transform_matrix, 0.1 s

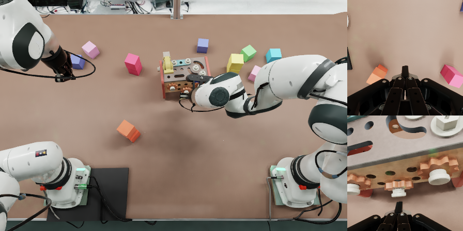R 367 -43 89, 42 25 -87, 5 -97 -26, 1. L 330 422 341, 0 0 -100, 100 1 0, 1. Camera -87 27 1040, 35 0 -94, 0 -100 0
right matrix: 0.904 0.046 0.424 0.367 -0.068 -0.966 0.250 -0.043 0.421 -0.255 -0.870 0.089; gripper: 0.001
left matrix: -0.013 1.000 -0.002 0.330 1.000 0.013 0.001 0.422 0.001 -0.002 -1.000 0.341; gripper: 0.001

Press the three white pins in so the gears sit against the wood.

right matrix: 0.902 0.053 0.428 0.368 -0.065 -0.964 0.257 -0.040 0.427 -0.260 -0.866 0.086; gripper: 0.000
left matrix: -0.013 1.000 -0.003 0.330 1.000 0.013 0.001 0.422 0.001 -0.003 -1.000 0.341; gripper: 0.000
